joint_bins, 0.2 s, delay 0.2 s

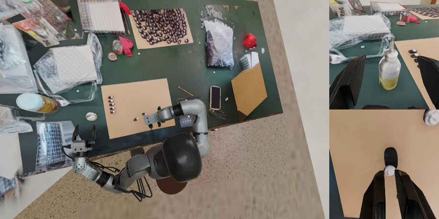R joints -110 -27 92 -15 95 71 -2, 181 -27 23, -2 -2 -100, 100 9 -2, 11. L joints 22 30 57 -15 -43 17 -55, 191 341 120, 97 -20 -14, -20 -98 2, 61. Camera 176 168 847, 5 -29 -95, -17 -95 28

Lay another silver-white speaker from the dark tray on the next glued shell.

128 129 128 128 129 128 127 18 128 128 128 128 128 128 128 192
